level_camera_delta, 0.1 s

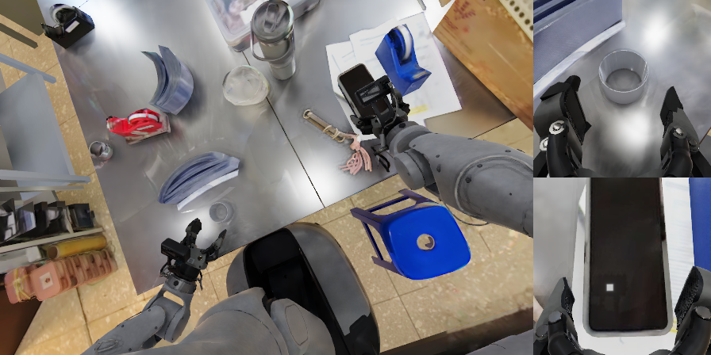R 144 651 236, -27 64 72, 89 -11 44, 106. L -299 627 -93, 31 37 88, 94 0 -33, 74. Camera 682, -21 97 7, 98 21 0

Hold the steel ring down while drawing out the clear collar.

R500500500500500500501 L500500500500500500499
